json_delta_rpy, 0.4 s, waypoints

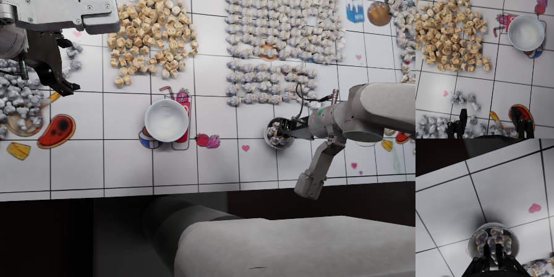R 243 -200 41, 0 0 -100, 27 96 0, 11. L 339 264 137, 8 -42 -90, -98 -19 0, 69. Camera 149 199 707, 11 -30 -95, -2 -95 30

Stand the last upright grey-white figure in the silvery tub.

{"right": {"position": {"x": 14.4, "y": -3.3, "z": 20.9}, "rotation": {"roll": 0.1, "pitch": -0.1, "yaw": 0.2}, "grip": 0.73}, "left": {"position": {"x": 0.0, "y": 0.2, "z": -0.1}, "rotation": {"roll": 0.1, "pitch": -0.1, "yaw": 0.0}, "grip": 1.00}}
